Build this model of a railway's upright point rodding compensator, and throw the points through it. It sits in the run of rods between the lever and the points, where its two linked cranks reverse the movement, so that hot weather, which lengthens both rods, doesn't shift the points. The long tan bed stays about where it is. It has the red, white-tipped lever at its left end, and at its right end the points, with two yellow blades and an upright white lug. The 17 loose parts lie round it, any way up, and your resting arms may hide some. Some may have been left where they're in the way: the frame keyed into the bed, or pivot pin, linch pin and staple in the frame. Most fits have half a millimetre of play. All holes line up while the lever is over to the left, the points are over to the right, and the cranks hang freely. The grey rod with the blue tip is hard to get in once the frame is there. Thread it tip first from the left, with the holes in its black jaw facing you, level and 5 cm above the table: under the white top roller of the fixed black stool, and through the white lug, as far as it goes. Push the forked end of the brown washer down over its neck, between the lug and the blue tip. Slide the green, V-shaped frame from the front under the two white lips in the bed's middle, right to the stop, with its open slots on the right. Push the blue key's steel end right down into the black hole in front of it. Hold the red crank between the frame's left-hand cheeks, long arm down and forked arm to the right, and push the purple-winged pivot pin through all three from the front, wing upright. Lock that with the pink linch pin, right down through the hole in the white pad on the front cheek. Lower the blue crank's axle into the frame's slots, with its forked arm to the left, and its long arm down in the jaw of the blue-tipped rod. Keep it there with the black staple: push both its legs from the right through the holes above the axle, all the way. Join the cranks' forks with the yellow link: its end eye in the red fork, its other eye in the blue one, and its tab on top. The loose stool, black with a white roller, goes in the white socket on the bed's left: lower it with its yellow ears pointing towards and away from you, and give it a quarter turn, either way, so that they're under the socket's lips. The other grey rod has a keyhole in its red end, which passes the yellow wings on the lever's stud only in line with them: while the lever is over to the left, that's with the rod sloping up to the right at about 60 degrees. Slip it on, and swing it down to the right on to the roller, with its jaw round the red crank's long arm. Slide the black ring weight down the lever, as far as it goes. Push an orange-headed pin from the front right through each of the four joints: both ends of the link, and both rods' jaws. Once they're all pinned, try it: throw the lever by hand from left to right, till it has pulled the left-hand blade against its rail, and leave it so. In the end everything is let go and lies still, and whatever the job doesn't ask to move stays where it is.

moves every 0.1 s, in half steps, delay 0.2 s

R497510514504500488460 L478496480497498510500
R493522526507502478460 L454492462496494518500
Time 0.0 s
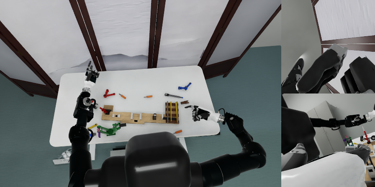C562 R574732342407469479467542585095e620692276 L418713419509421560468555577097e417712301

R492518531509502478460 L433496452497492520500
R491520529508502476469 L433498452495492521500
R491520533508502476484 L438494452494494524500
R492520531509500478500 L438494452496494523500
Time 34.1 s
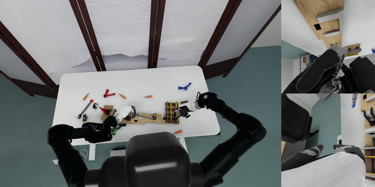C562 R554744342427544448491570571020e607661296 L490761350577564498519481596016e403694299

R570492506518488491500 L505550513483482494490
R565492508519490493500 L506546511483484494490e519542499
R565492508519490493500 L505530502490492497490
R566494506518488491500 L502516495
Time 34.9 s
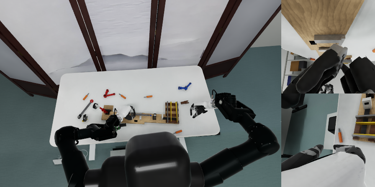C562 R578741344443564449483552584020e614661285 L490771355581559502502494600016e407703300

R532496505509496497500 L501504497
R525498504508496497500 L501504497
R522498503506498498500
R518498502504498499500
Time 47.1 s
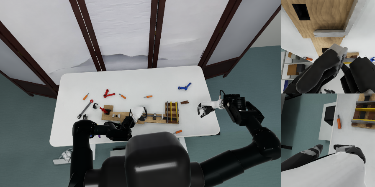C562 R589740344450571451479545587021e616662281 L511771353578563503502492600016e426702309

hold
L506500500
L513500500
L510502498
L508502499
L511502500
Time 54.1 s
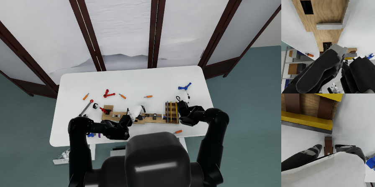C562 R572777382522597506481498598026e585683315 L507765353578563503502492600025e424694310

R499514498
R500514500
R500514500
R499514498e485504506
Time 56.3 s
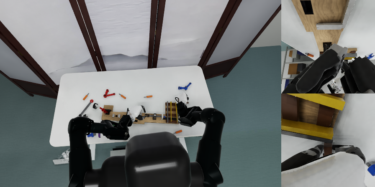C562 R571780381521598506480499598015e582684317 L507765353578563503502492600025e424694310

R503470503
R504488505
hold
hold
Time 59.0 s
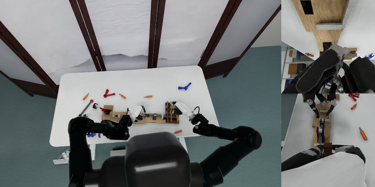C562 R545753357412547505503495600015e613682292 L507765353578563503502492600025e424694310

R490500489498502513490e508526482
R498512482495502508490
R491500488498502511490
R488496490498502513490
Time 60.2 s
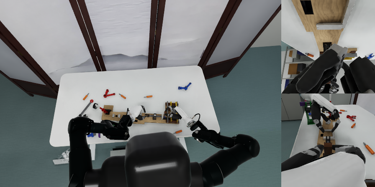C562 R541752351403523508508499600015e616693286 L507765353578563503502492600025e424694310

R497506499498498501490
R497512499497498499490
R500512500
R500510500497500499490
R500506500
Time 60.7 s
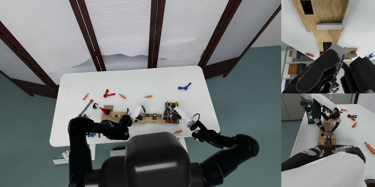C562 R541753351403523508508499600015e616693286 L507765353578563503502492600025e424694310

hold
hold
hold
R497506499
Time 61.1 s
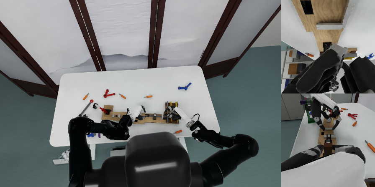C562 R541754351403523507508500600015e615694286 L507765353578563503502492600026e424694310

R496510499
R497510499
R497506499
hold
hold
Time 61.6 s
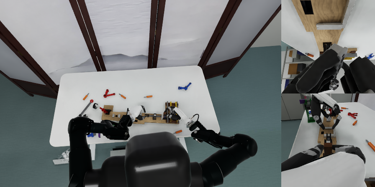C562 R540755351403523507508501600015e615695287 L507765353578563503502492600026e424694310

hold
R500504500
R502510499
R502510499
R499506498
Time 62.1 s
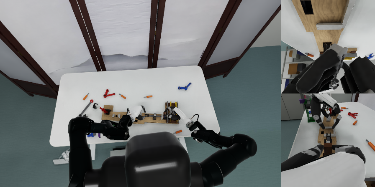C562 R540756351403523507508500600015e615695287 L507765353578563503502492600026e424694310

hold
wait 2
R500506500
R500510500
R500508500
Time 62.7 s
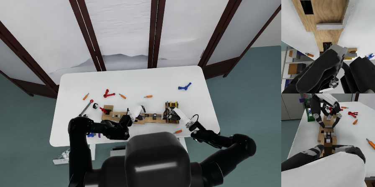C562 R540757351403523507508500600015e614696287 L507765353578563503502492600026e424694310

R500504500
hold
hold
hold
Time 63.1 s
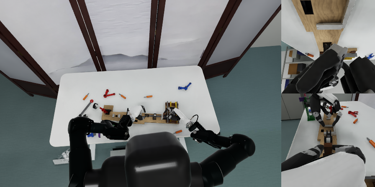C562 R540758351403523507508501600015e614697287 L507765353578563503502492600026e424694310

R500504500
R500508500
R500510500
R500510500
R499506498
Re503508490
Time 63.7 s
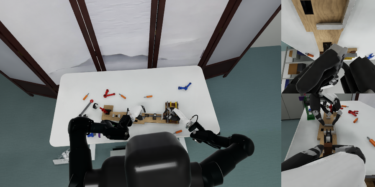C562 R540760351403523507508500600015e614698287 L507765353578563503502492600026e424694310

Re503506490
R503504497
hold
R504500501
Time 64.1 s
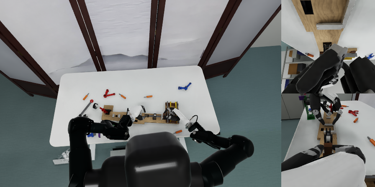C562 R540760351403523507507500600015e614699286 L507765353578563503502492600026e424694310

R506500500
hold
hold
hold
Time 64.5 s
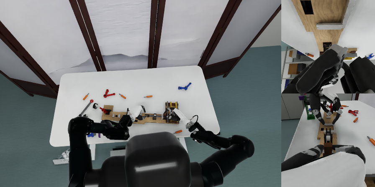C562 R541760351403523507508500600015e614699286 L507765353578563503502492600026e424694310

hold
R500500500500500500521
R500500500500500500521
R500500500500500500511
R501498502500500500505
hold
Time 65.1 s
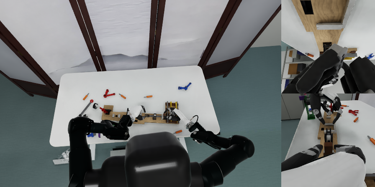C562 R541760351403523507508501600022e614699286 L507765353578563503502492600026e424694310

hold
hold
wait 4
R500494500 L476482498501498497525
R500486500 L450466497501498496525
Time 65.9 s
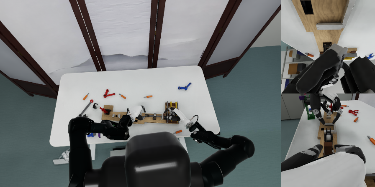C562 R541760351403523507507501600023e614698286 L507765353578563503502492600026e422693309

R500482500 L435460503501496496512
R500472500 L430462502501496496500
R500462500 L429466498500496494500
R500458500e515480482 L427470499500494494500
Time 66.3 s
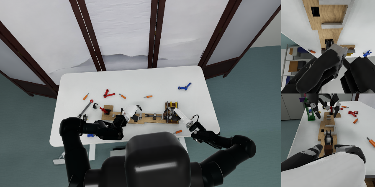C562 R541757351403523507507501600023e615697285 L499759351580560503502493600047e414690307

R503474501e511492483 L427472497500494494500
R506502493 L425476493500494494500
R502506495 L423480494500494494500
L421484493500494494500
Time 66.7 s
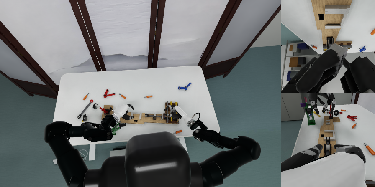C562 R541751351403523507508500600023e617694283 L486753350583556505499492600047e402685299

L418486492500494494500
L420488491498494494500e446496428
L420490491498492494500e452498426
L419494487497492492500
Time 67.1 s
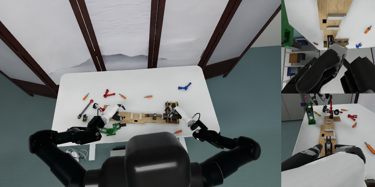C562 R541751351403523507508501600023e617694283 L472748348585552507497492600047e390681288

L421494487497494492500
Re503510490 L419496487500494494500
Re502510489 L417500488500492494500
R502510493 L418504485498492494500
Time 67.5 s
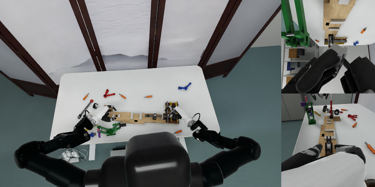C562 R541751351403523507507500600023e617694283 L458746346588546508495493600047e383680275

L419506483499492492500
R497494503 L418510481499492492500
R499496503 L420516478497492492500
L426524474497494491500
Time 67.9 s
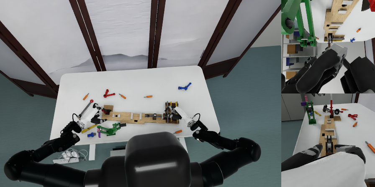C562 R541751351403523507508501600023e617695282 L441745342591539512490493599047e380677264

L431532468498492490500
L434536467498492490500
L453548460496492489500
Re501508491 L472558457496492489500
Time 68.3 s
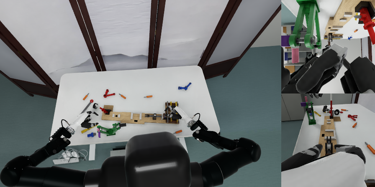C562 R541751351403523507507501600023e617695281 L428749337594531515486494599047e379678260

Re502510489 L486560456496496489500
R502508495 L492540471497498492500
L508532480
L517530483e499526492
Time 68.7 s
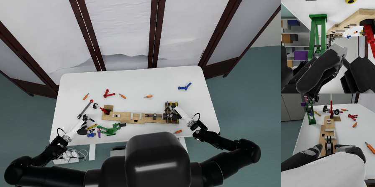C562 R541752351403523507507501600024e617696281 L424758330595525518482496598047e379683261

L519528482e498526488
L513532476
L512522485
L512514491
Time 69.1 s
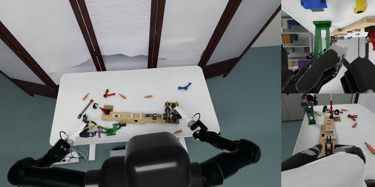C562 R541751351403523507508501600024e617696280 L427763328595525519482496598047e379687260

L509514490
L507514491
L507514491e498518484
L507512491499500498500e499518481
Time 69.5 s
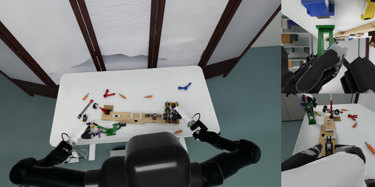C562 R541751351403523507508501600024e617696280 L428765327595524519482496598047e379689260

Re501508491 L502520482495498498500
Re501508491 L501510491
R501506496
hold
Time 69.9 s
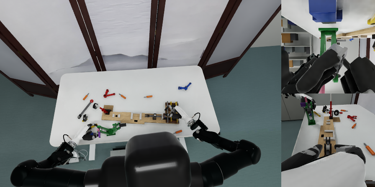C562 R541751351403523507507501600024e618697280 L430767325595523519482496598047e379691259

R499496504
hold
hold
hold
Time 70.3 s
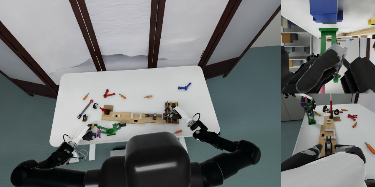C562 R541751351403523507508501600024e618697279 L430767325595524519482497598047e379691259

hold
L510504503
L518506504500498500500
L524504502
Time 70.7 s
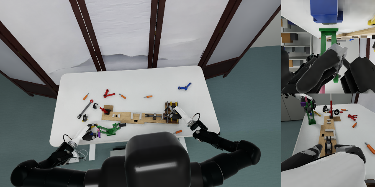C562 R541751351403523507508501600024e618697279 L430767325595524519481497598047e379692259

L523504500
L515504499
L515504501e499512485
L515504501e500514483
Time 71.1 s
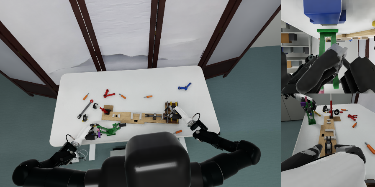C562 R541751351403523507508501600024e618697279 L433768326595524520480496598047e379693259

L514510491
L513508495
L515504501
L517502500
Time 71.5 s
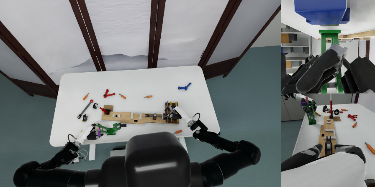C562 R541751351403523507508501600024e618697279 L436769326595524520480496598047e379696258

L511500500
L504500501e501506491
Le500504489
L502506493
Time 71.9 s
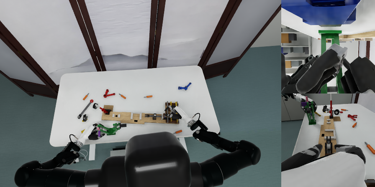C562 R541751351403523507508501600024e618697279 L438769327595523520481495598047e379697258

L501504496
hold
hold
L503500501500500500460
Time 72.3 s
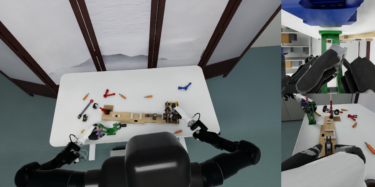C562 R541751351403523507508501600024e618697279 L438770327595524520481497598047e379697257

L502500499500500500460
L500500500500500500469
L500500500500500500469
L500500500500500500468
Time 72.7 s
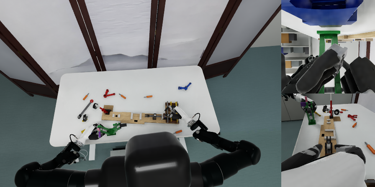C562 R541751351403523507508501600024e618697279 L438770327595524520481497598038e379697257

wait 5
L500482500
L500464500
L497454503
L495454504
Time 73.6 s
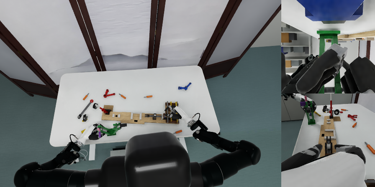C562 R541751351403523507508501600024e618697279 L439767326595523519481497598038e379695256

L495470504
L495488504
L497496503
L499498503
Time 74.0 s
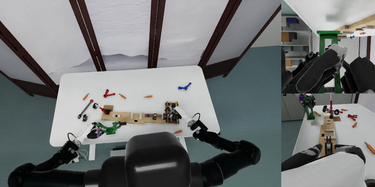C562 R541751351403523507508501600024e618697279 L438761326595524519481497598038e378691255

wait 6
L527502509500502500490
L556504520500506500490
L577502523501510497490
L577502525501512497490
L577502525501516497490
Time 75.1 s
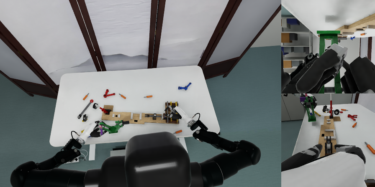C562 R541751351403523507508501600024e618697279 L444762329595525518483497598038e379693258

L575504526501518497490
L574504526501514497490
L575504524501512497490e522546532
L571504521501512497490e524542530
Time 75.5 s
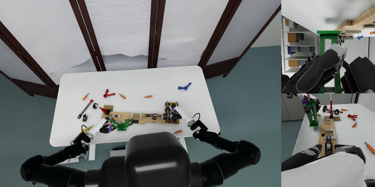C562 R541751351403523507508501600024e618697279 L458763334597524509492497600038e382700265

L547506511499508498490
L539504509
L536504510
L538502510
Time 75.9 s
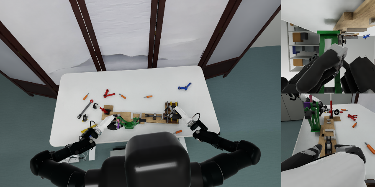C562 R541751351403523507508501600024e618697279 L469764338597523503498496600038e386707270

L531502508
L525502506500504500490
L520502503
L518502504
